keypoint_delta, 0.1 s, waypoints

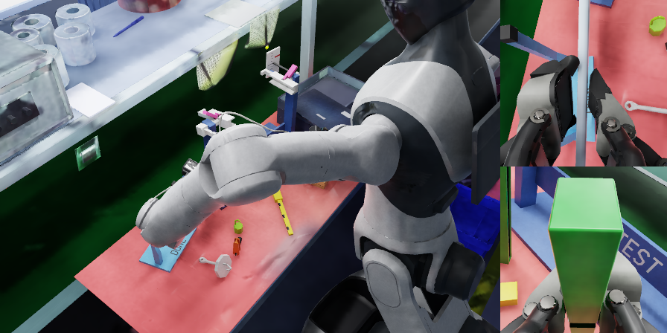R 117 1007 1113, -99 9 9, 6 -31 95, 11. L -149 926 816, 12 62 77, 88 29 -38, 7. Camera 1140, 0 69 72, 100 0 0

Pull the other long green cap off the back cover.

R493502498500499514500508493 L486498500498506495510512490
